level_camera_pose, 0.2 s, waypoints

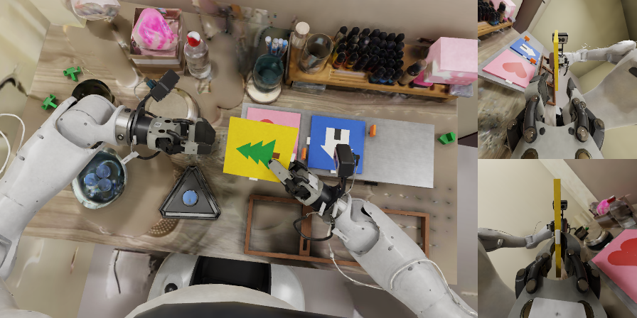R 69 671 112, -78 -35 51, 13 71 69, 9. L -62 653 147, 98 0 -18, -13 -71 -69, 33. Camera 913, 0 99 17, 100 0 0
R517668278422465551513571569009 L485663287598500482487429431033

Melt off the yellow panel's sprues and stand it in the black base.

R517667278422465551513571569000 L485663287598500482487429431034
